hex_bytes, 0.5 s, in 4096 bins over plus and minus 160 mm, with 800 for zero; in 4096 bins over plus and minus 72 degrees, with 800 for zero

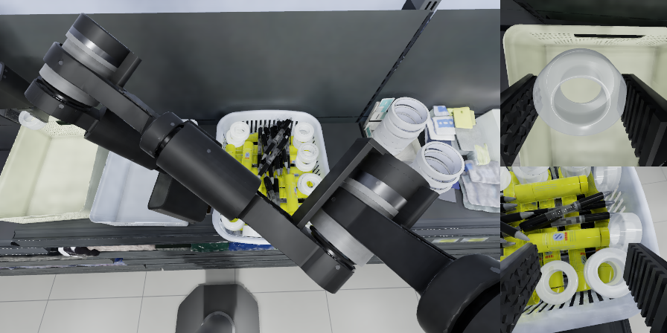R -28 421 151, 62 78 -9, -15 1 -99, 52. L -478 422 330, -1 98 18, 99 -1 11, 48. Camera 554, 1 89 45, 100 -2 0

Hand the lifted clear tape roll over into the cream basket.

79582D86F8088027FA5C67FF7EB8A080F8057FF7DE
